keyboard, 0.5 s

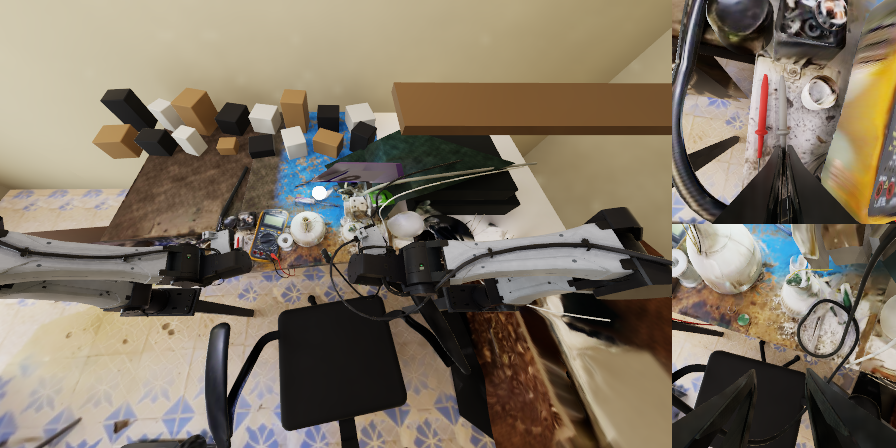R 87 546 166, -25 86 45, 90 4 42, 47. L -310 634 202, 1 85 52, 96 -15 23, 7. Camera 657, 1 89 45, 100 -1 0

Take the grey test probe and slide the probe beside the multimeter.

R> a1 r1 L> x7
